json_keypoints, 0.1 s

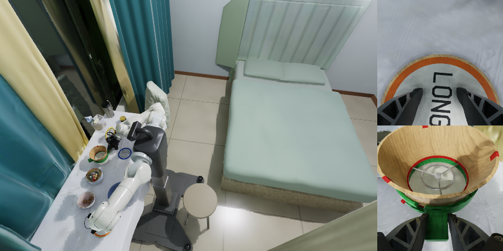R 434 -117 75, 52 48 -71, 67 -74 0, 24. L 285 424 18, 34 -9 -94, -26 -97 0, 43. Camera -374 658 1519, 10 -62 -78, -99 -16 0
{"right": {"points": [371.0, -173.9, 159.8, 419.0, -100.4, 75.1, 448.5, -132.9, 75.0]}, "left": {"points": [243.6, 435.0, 129.8, 276.5, 393.2, 17.7, 292.9, 454.2, 17.6]}}

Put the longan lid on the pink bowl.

{"right": {"points": [370.7, -173.7, 159.9, 426.7, -109.0, 75.2, 440.2, -123.8, 75.2]}, "left": {"points": [275.1, 427.8, 139.3, 308.8, 385.7, 27.4, 325.3, 447.6, 27.4]}}
